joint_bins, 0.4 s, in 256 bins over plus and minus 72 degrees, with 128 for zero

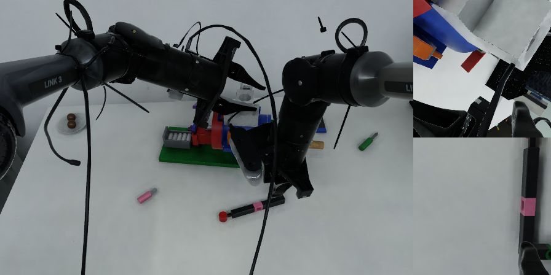R joints 31 117 -82 8 57 -81, 339 -68 63, -2 15 -99, 96 27 2, 23. L joints -20 120 -94 -65 49 -21, 433 -36 182, 21 -80 -57, 50 -41 76, 28. Camera -12 20 547, 69 4 -72, 0 -100 -5

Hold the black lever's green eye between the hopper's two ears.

128 128 129 128 127 128 60 128 128 128 128 128 128 75
